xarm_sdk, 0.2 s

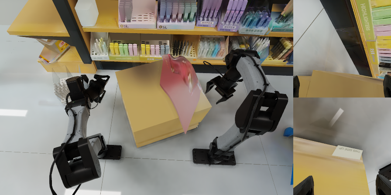R 257 -263 158, -14 25 -96, -79 -62 -4, 69. L 300 275 163, 81 -37 -46, 34 -35 87, 93. Camera -166 40 857, 50 3 -87, 5 -100 0
right.set_servo_cartesian([256.6, -262.8, 157.6, -177.3, 16.2, -51.1])
right.set_gripper_position(600)
left.set_servo_cartesian([300.0, 274.8, 162.6, 117.9, -9.2, 60.5])
left.set_gripper_position(803)

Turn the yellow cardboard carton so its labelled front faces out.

right.set_servo_cartesian([243.3, -243.3, 136.8, -184.6, 25.8, -63.7])
right.set_gripper_position(592)
left.set_servo_cartesian([301.2, 261.5, 168.3, 105.4, -1.2, 64.3])
left.set_gripper_position(791)
